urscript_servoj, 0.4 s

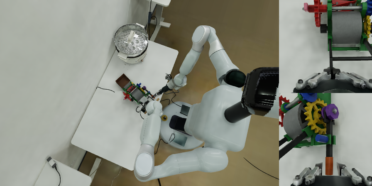R joints -161 -39 68 115 153 27 -4, 377 -84 50, 50 52 -69, -29 -64 -71, 31. L joints -34 -60 90 -112 -144 20 -55, 424 47 139, 26 -9 -96, -41 -91 -2, 6. Camera 390 213 1336, 9 -21 -97, -93 -37 0
servoj([-2.8064, -0.6807, 1.1829, 2.0035, 2.6688, 0.4764, -0.0779]) # right
rq_move(167) # right
servoj([-0.5972, -1.0395, 1.5703, -1.9475, -2.5111, 0.3415, -0.9561]) # left
rq_move(239) # left

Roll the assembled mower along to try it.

servoj([-2.8216, -0.7006, 1.1959, 1.9849, 2.6795, 0.4786, -0.0817]) # right
rq_move(166) # right
rq_move(255) # left
